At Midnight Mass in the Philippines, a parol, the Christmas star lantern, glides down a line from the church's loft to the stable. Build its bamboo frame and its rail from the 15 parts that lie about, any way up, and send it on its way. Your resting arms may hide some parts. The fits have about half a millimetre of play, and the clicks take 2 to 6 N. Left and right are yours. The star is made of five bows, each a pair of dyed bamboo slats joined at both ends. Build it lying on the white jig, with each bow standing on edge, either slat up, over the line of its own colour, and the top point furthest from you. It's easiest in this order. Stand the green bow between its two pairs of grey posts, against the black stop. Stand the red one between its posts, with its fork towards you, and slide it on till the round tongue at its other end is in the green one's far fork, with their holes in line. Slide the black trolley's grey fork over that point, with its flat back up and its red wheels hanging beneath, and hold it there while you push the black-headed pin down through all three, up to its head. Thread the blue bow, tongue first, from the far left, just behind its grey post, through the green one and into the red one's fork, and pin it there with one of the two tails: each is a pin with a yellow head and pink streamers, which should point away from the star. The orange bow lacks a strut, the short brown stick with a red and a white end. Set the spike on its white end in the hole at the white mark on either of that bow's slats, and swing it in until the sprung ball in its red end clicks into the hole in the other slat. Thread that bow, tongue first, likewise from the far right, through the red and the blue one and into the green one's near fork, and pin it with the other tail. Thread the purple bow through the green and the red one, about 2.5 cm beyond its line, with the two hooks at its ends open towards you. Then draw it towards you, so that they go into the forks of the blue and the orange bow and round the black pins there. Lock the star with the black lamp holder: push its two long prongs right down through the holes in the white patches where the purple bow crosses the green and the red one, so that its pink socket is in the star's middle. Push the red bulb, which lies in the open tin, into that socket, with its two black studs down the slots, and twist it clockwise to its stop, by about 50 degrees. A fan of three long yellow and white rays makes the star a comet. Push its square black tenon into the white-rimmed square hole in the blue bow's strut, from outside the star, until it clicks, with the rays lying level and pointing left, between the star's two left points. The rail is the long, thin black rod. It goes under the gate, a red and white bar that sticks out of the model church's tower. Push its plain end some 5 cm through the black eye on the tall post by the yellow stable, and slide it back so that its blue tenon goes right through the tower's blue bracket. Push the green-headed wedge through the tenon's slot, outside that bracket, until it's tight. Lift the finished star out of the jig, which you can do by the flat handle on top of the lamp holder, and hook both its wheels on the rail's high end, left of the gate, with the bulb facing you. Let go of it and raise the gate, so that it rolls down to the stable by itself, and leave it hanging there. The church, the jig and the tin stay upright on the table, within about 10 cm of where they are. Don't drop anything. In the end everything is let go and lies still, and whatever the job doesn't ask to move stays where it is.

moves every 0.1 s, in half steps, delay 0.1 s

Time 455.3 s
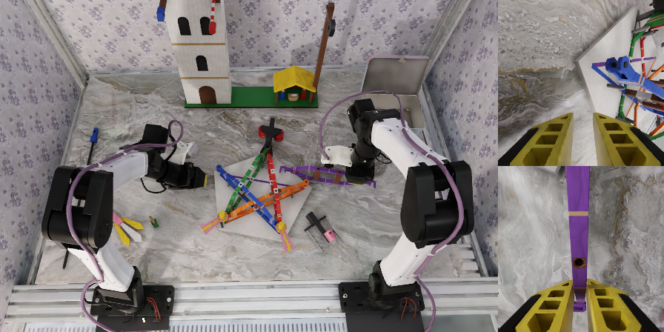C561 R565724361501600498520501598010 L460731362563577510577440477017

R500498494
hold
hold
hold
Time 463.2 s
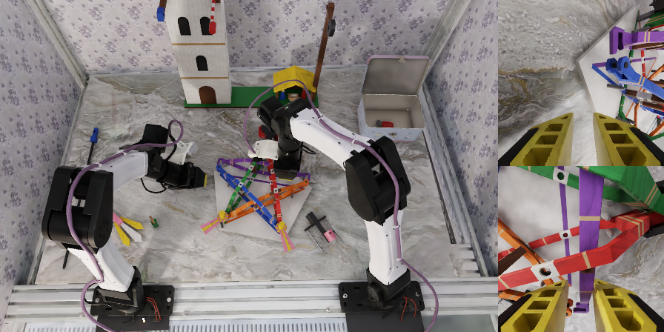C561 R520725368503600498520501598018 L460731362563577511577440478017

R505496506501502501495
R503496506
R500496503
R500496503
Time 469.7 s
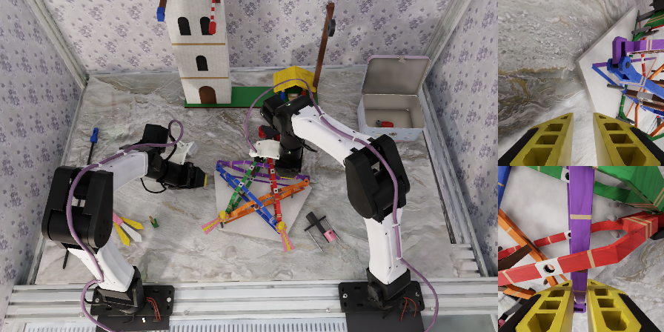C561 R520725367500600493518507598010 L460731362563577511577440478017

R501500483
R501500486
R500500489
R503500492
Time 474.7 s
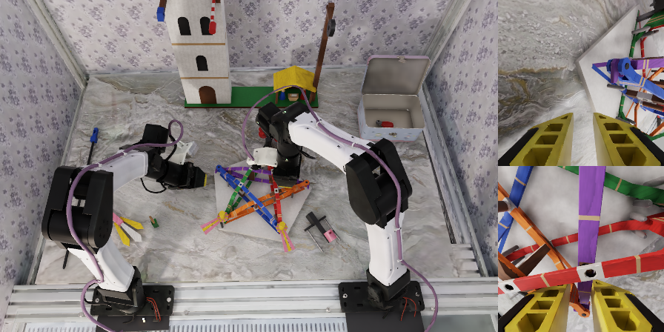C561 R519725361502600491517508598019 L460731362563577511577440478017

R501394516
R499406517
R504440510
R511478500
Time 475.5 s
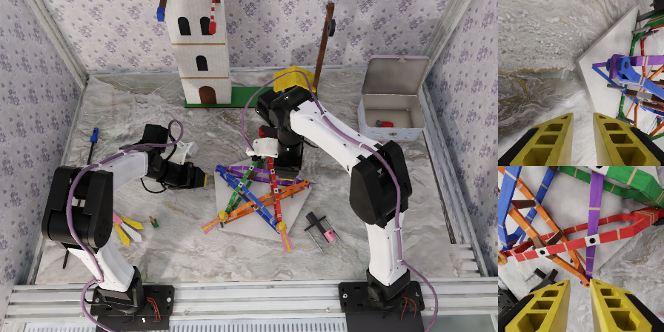C561 R519713361503599490517510598018 L460731362563577511577440478017

R496488517507500505500
R498492513506500503500
R500496508
R501496507
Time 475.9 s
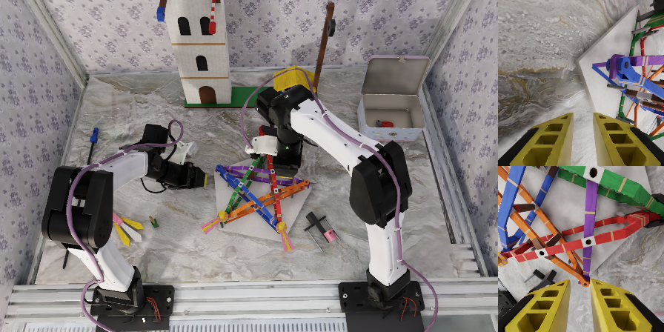C561 R518712362502600491517508598018 L460731362563577511577440478017

R501496507
R501496507
R501496507
R500496506
R497496506
R497498506
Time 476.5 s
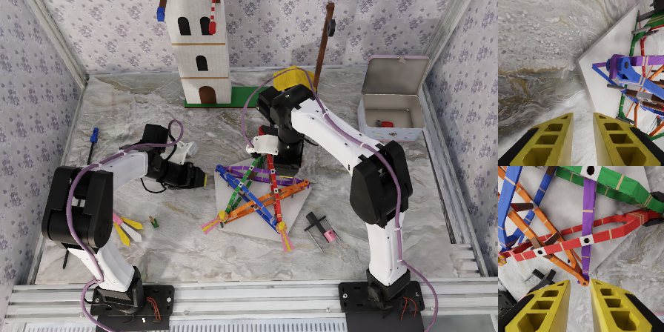C561 R519712362502600491518508598018 L460731362563577511577440478017

R498498504
hold
hold
hold
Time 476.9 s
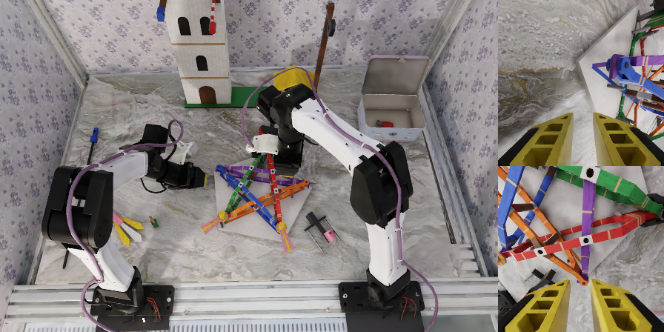C561 R518711362501600492517508598018 L460731362563577511577440478017

hold
hold
hold
hold
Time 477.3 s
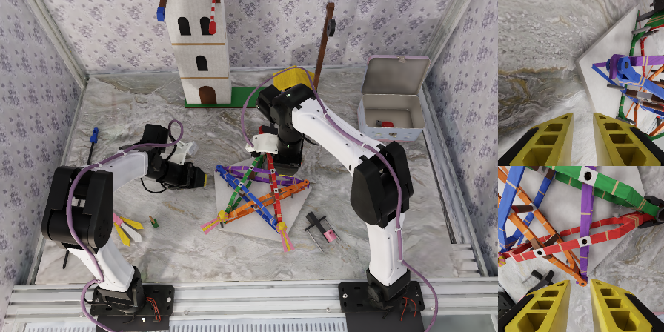C561 R518711363501600493517507598018 L460731362563577511577440478017

hold
R514492474503514500539
R528482450506526500539
R531478445507530499520
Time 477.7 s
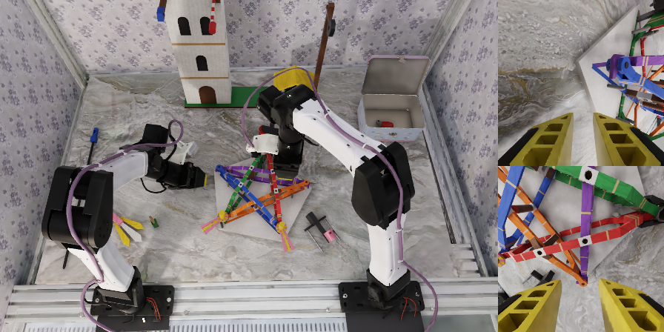C561 R520711359501600493520507598057 L460731362563577511577440478017

R531478442508538500500
R531490439510544502500
R529504443504540499500
R528506442507540499500
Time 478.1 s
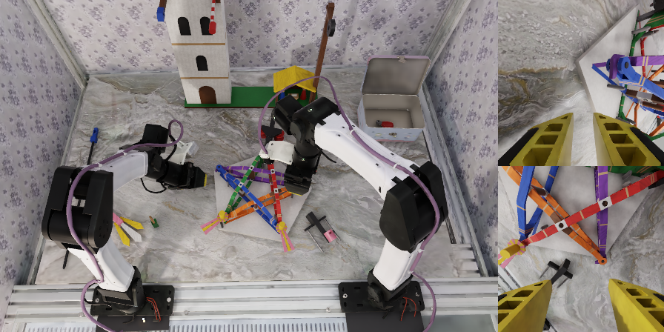C561 R527706349498600498536503593057 L460731362563577511577440478017

R528510442510544502500
R528516445506540500500
R531516445507542502500
R532522446508544503500
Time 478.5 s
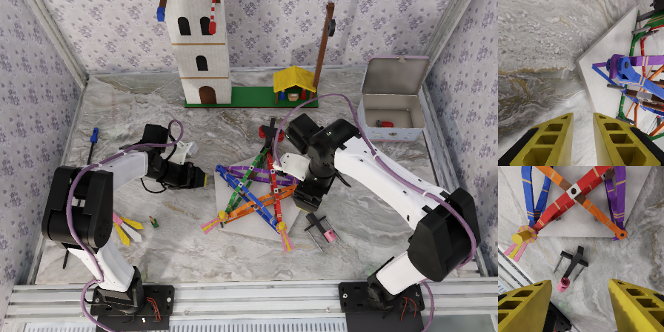C561 R533706340496600503552500586057 L460731362563577511577440478017

R532528449506540503500
R533532448507542505500
R529534455507542505500
R529540455506540503500
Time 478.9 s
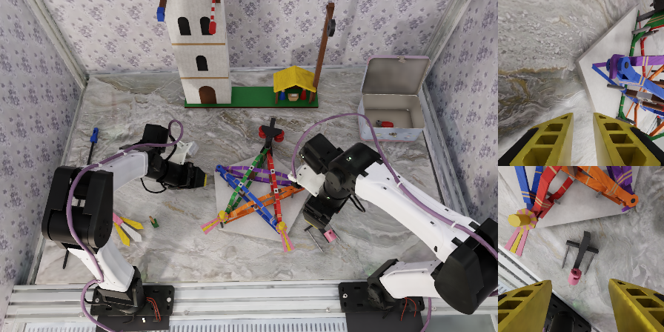C561 R539710330494600507566499575057 L460731362563577511577440478017

R517528474504530502500
R512526484504526502500
R510528488504524502500
R513530482501522501500
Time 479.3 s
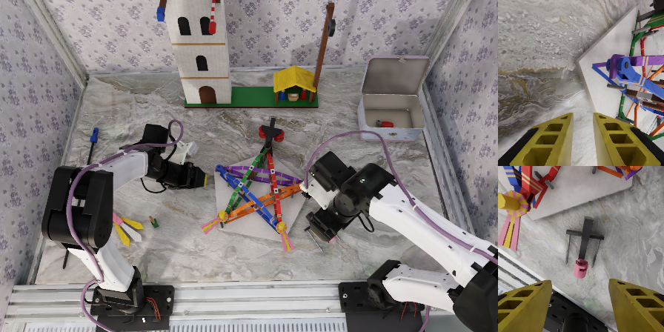C561 R543713325493599509575499567057 L460731362563577511577440478017

R511526485501520501500
R506522489501518501500
R506522492503516500500
R507522490503514500500
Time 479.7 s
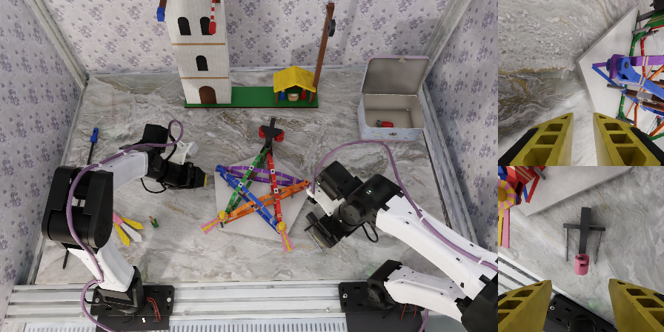C561 R545715322492599511579500561057 L460731362563577511577440478017

R507520490503514500500
R507520490501514499500
R503516494501512499500
R501514499500508497500
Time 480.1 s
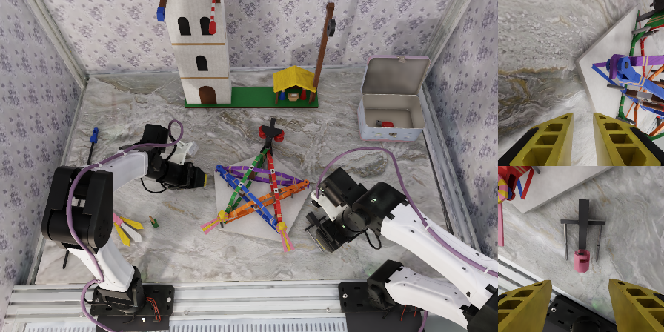C561 R546717320491599512582500558057 L460731362563577511577440478017

R499512501500506497500
R499512501500506497500
R500512503500506497500
R501512501500506497500
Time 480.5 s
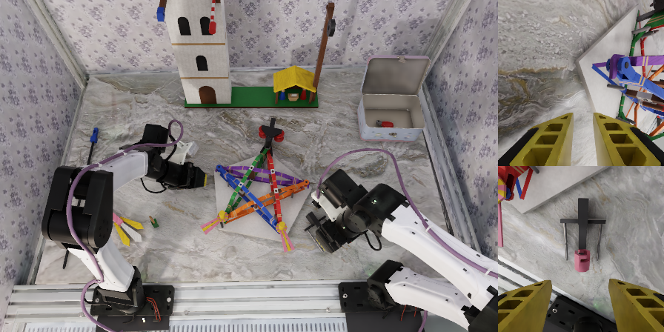C561 R546717320491599513582500557057 L460731362563577511577440478017

R501510501
R500506500
R499504501
hold
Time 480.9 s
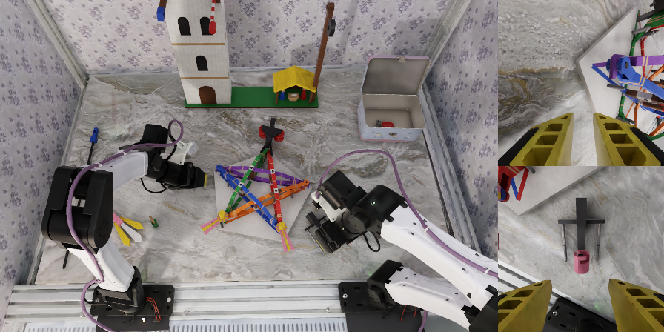C561 R546718320492599513583499555057 L460731362563577511577440478017

hold
hold
hold
hold
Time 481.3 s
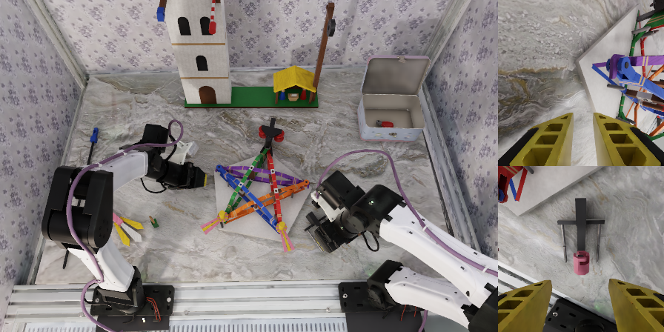C561 R546718321492599513584499555057 L460731362563577511577440478017

R495518507501498501500
R492530512
R491532514503498503500
R491526517504498504500
R489522515505496506500
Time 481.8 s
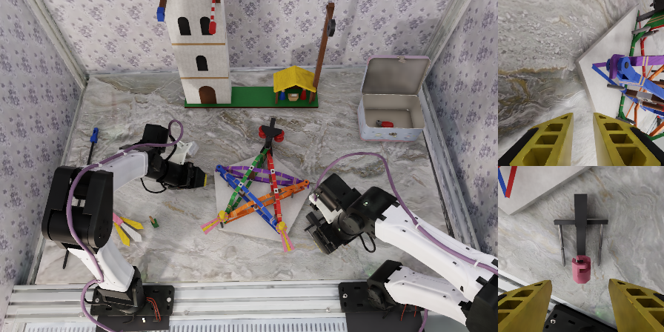C561 R546724321493599512584499555057 L460731362563577511577440478017

R491520514504496504500
R494514511
R494512508
R497512506501498501500
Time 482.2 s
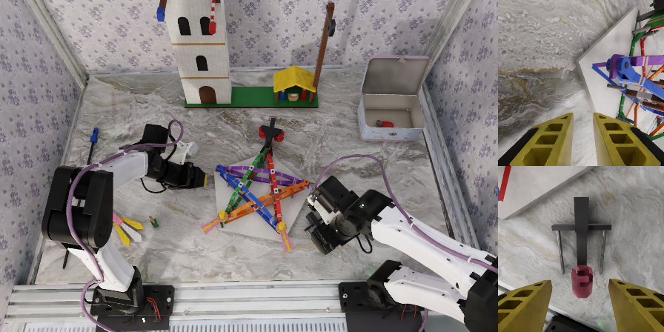C561 R545726322492599514584499555057 L460731362563577511577440478017

R500516503
R501516501499498499500
R501512501
R500506503
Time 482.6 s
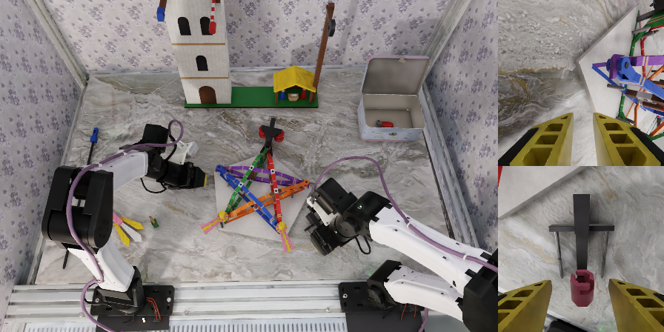C561 R545729322493599513584499555057 L460731362563577511577440478017

R500502503
hold
hold
hold
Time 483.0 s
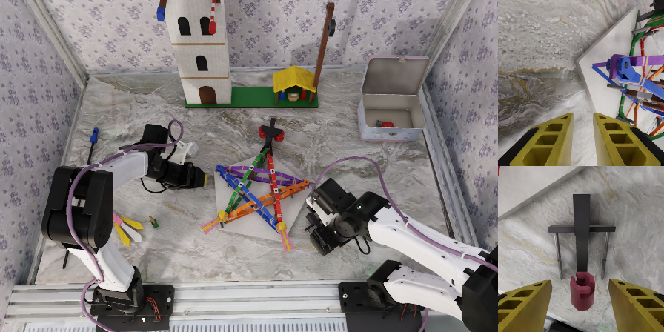C561 R545729322492599513584499555057 L460731362563577511577440478017

R501500501500498500460
R501500501500498500460
R501500501500498500462
R501500501500498500479
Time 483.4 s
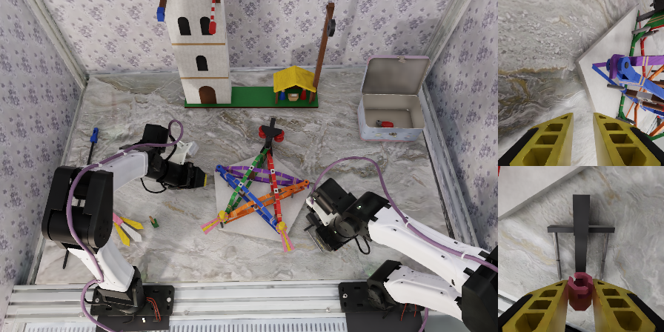C561 R545729322492599513583499555021 L460731362563577511577440478017

R501500501499498501480
R500500500499500501480
hold
hold
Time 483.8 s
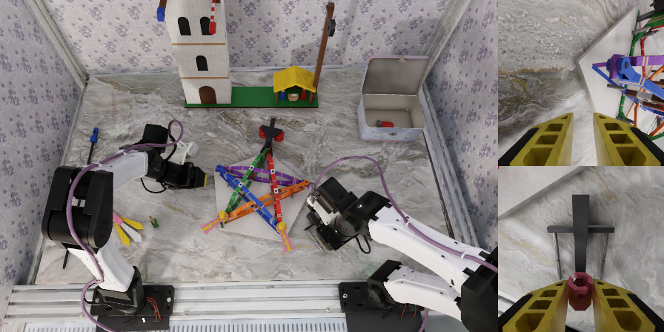C561 R545729323492599513583499555021 L460731362563577511577440478017

hold
hold
R497466500500498500490 L528468504487492495538
R497434503 L556438508476484492538
R487418518509492495490 L573416506471480489521
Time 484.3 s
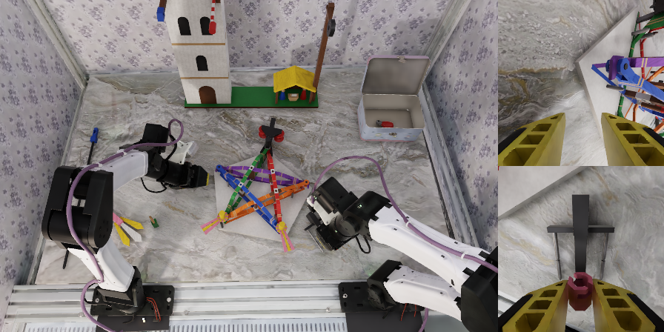C561 R545727323492599513583499556021 L463728363563577509577439482054

R482420528516486491490 L575416496467478487500
R486438526518482484490 L564424484462478489500
R488448528519480477490 L562422476461476490500
R486446535522480477490 L563416474461478490500
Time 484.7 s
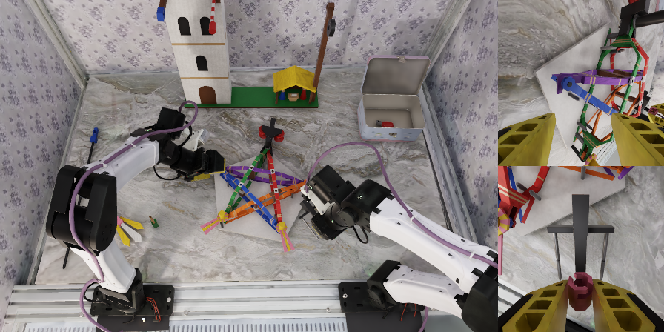C561 R540718328493598521579493561021 L473717364566575505575434498055

R483446537524482478490 L559422473464480490500
R477438543529480479490 L561426471461478490500
R467430547535476476490 L566430472456476491500
R460422548538476476490 L572440472452474492500
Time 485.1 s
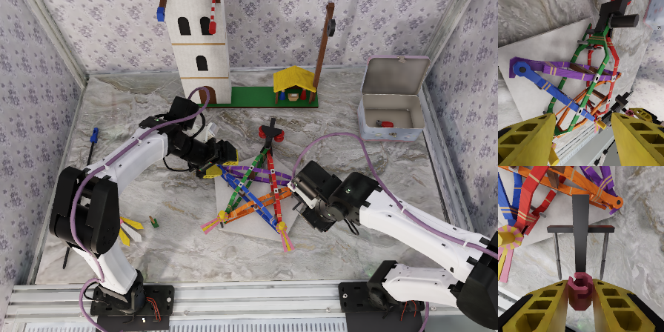C561 R535711334498595531570479568021 L483707362568574500573433517055

R455418549541476476490 L572450475451474494500
R473434538532484482490 L552474480458480495500
R492454524522492485490 L549484479455478498500
R508470514515498489490 L555482477453478499500
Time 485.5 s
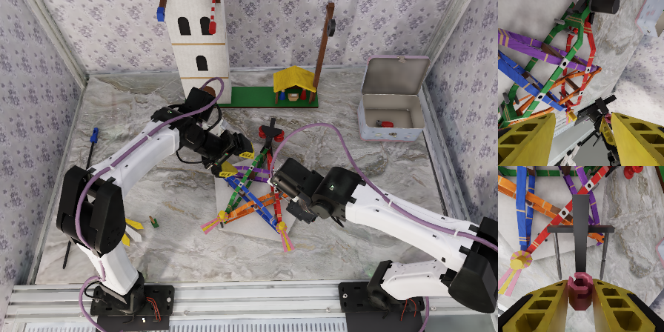C561 R528703339500590544560464571021 L492701360570571494568436536055

R508478509510500491490 L565478476452478498500
R505478506507500493490 L563478474455480498500
R503478506506500495490 L550482478459482500500
R503478506507500496490 L533488483470488500500
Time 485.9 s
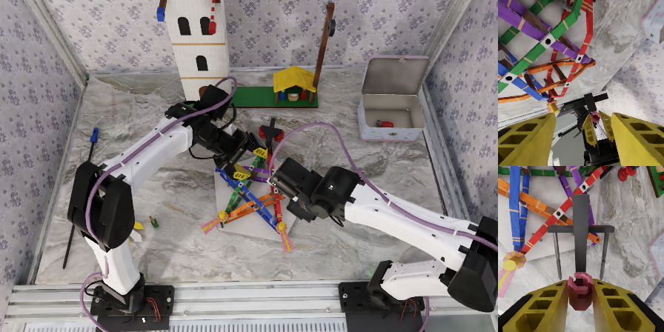C561 R528702339503589546559462571021 L500698358571570487564445554055

R501482504506500497490 L529488484473490500500
R504490502 L525490483476492500500
R503494500 L528490483479494501500
R500496500 L528492483480494499500
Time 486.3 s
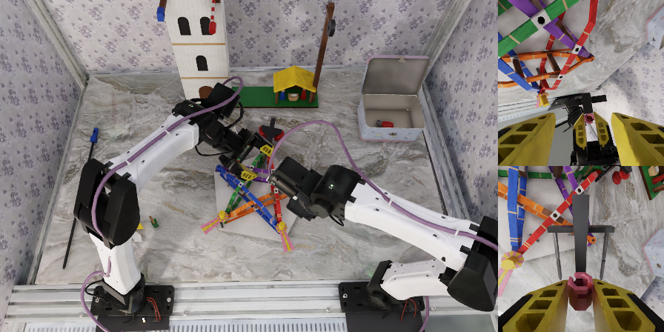C561 R529700340504588548558459570021 L503697357571569485561451563055

L528492483482494501500
L526492484482496501500
L528492486482496501500
L520494487486498499500
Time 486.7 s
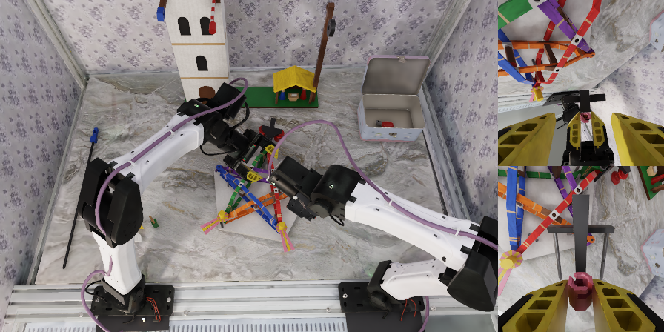C561 R529700340504588548558459570021 L507696356571569483559456568055

L515496486489498500500
L510496488492500500500
L509496489493502498500
L509496489494502497500
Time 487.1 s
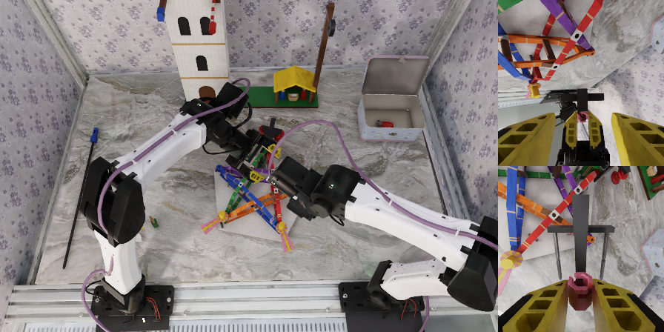C561 R529700340504588548558459570021 L507696356571568482558458570055

L510496491494502497500
L509498492
L506498495
hold
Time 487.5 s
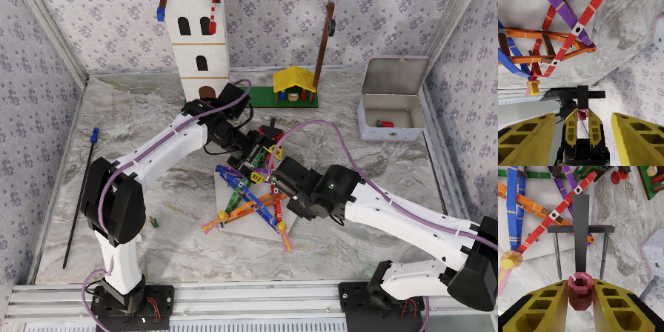C561 R529700340504588548558459570021 L508696354571567480558459570055

hold
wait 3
L513514502
L524524502503498500500
L528526501
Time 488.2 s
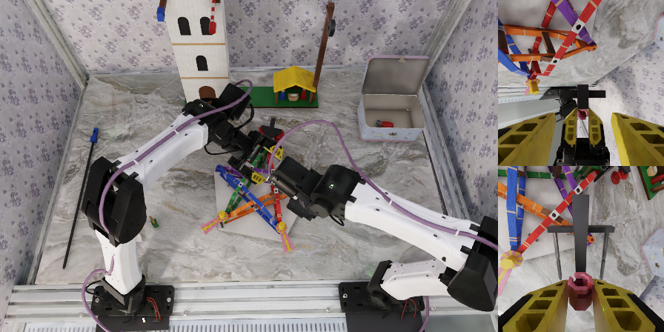C561 R529700340504588548558459570021 L509697354571567478559461571055

L527526503506498497500
L522528507506498497500
L518532508506496500500
L514528509506498500500
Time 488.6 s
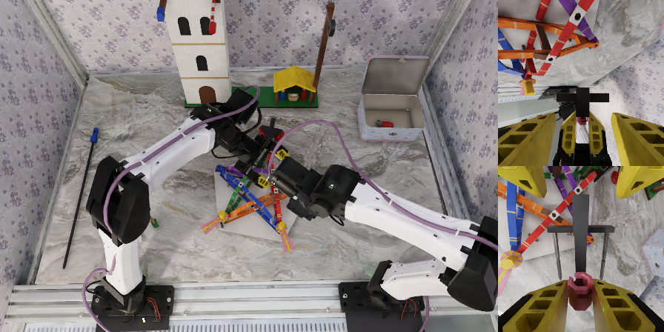C561 R529700340504588548558459570021 L513698352571566478559461571055

L513528505
L510528505
L510530502
L511532500504498502500
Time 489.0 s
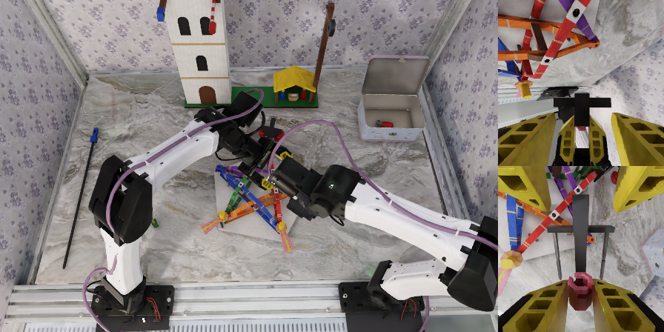C561 R529700340504588548558459570021 L515700351572566477559461571055

L508528503
L505524509
L501520510507498502500
L501520510507498502500
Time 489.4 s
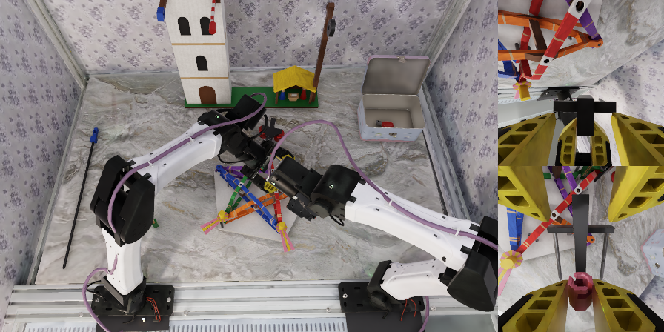C561 R529700340504588548558459570021 L516701351572566476559461571055

L500520508507498502500
L500520508507498502500
L500516508506498503500
L500508508
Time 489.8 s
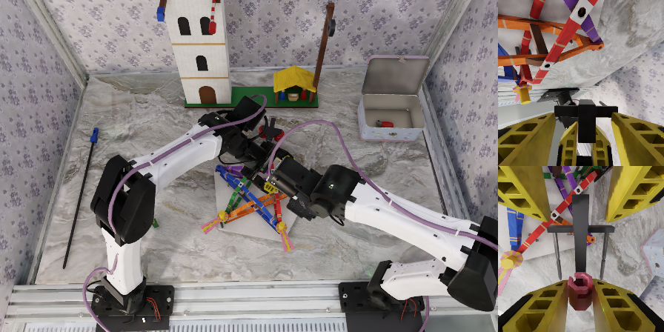C561 R529700340504588548558459570021 L516703351571566477559461571055

L500504506
hold
hold
hold
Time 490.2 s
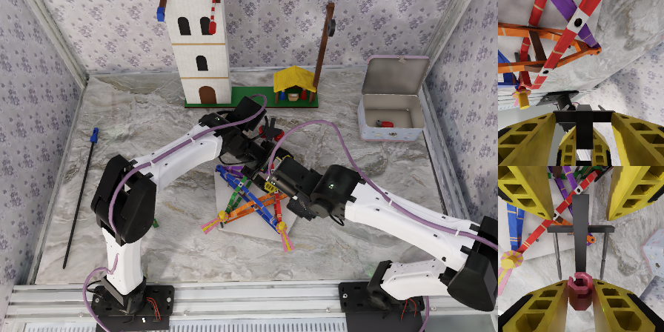C561 R529700340504588548558459570021 L516703352571567479559460570055

hold
hold
L499500499499500499460
L499500499499500499460
L499500499499500499463
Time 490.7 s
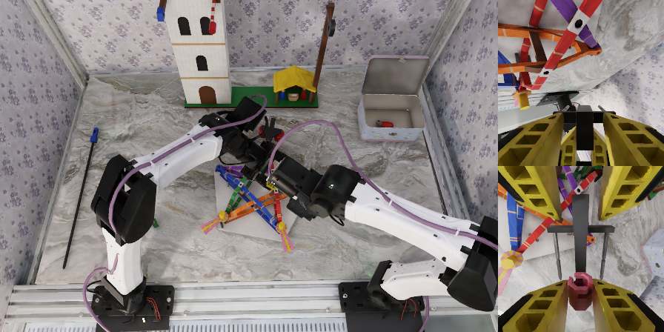C561 R529700340504588548558459570021 L516704352571567479559460571016

L500496500499500499484
L500496500500500500487
L500496500500500500487
L500496500500500500487
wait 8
R501500501501500499515
R501500501501500499515
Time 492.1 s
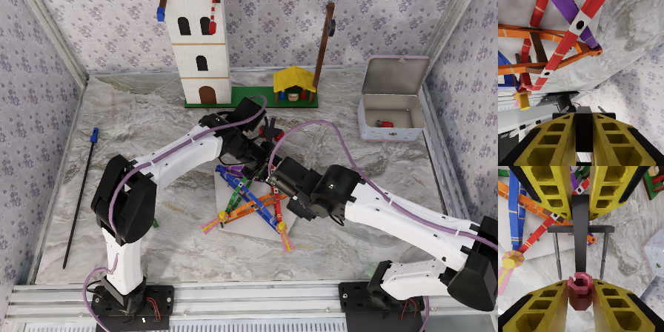C561 R528700340503588547558460571021 L516704352571567479559460571014

R501500501501500499514
hold
hold
hold
